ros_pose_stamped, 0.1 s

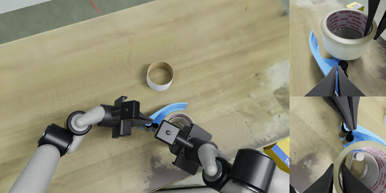R 341 69 88, 36 43 -83, 85 -51 10, 12. L 402 122 64, -8 -91 -40, -99 10 -4, 3. Camera 252 166 726, 32 -5 -95, -7 -100 4
right_pose: {position: {x: 0.3406, y: 0.0691, z: 0.0881}, orientation: {x: -0.826, y: -0.483, z: -0.274, w: 0.099}}
right_gripper: {position: 0.0118}
left_pose: {position: {x: 0.4023, y: 0.1225, z: 0.0640}, orientation: {x: 0.553, y: -0.628, z: 0.380, w: 0.395}}
left_gripper: {position: 0.0027}

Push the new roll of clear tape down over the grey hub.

right_pose: {position: {x: 0.3426, y: 0.0678, z: 0.0833}, orientation: {x: -0.837, y: -0.459, z: -0.269, w: 0.132}}
right_gripper: {position: 0.0000}
left_pose: {position: {x: 0.3955, y: 0.1260, z: 0.0531}, orientation: {x: 0.561, y: -0.626, z: 0.367, w: 0.398}}
left_gripper: {position: 0.0026}
